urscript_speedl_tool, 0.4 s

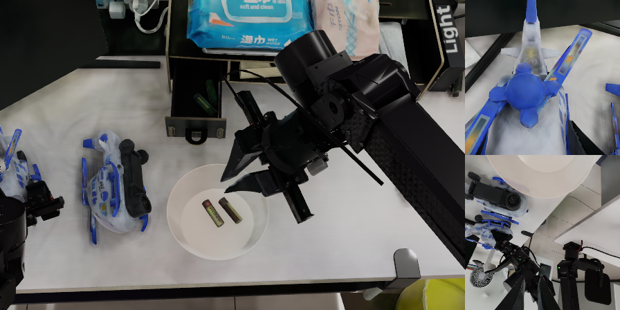R 27 619 275, -62 78 -13, 43 19 -88, 10. L -308 777 319, -27 53 80, 93 -7 36, 71. Camera 849, 4 89 45, 100 -5 0

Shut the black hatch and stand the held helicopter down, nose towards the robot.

speedl(in_tool([0.000, 0.000, 0.000, 0.00, 0.00, 0.00]), a=5) # right
rq_move(225) # right
speedl(in_tool([-0.020, -0.003, 0.012, 0.07, -0.11, 0.05]), a=5) # left
rq_move(166) # left
